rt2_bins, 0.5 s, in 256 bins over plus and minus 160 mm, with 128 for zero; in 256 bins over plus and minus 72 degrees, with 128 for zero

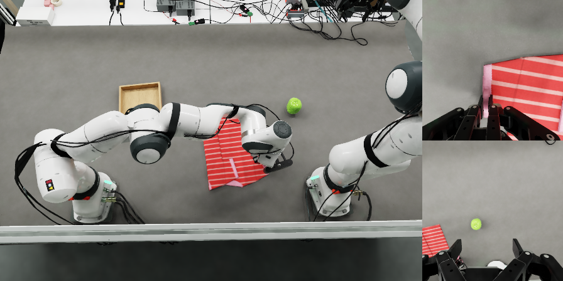R 520 -536 459, -10 0 -99, -10 -100 1, 88. L 108 -245 17, 0 0 -100, -31 95 0, 12. Camera -275 21 1187, 39 -2 -92, -2 -100 1

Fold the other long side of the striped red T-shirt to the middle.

0 128 128 128 128 128 128 2 127 133 188 116 127 128 255
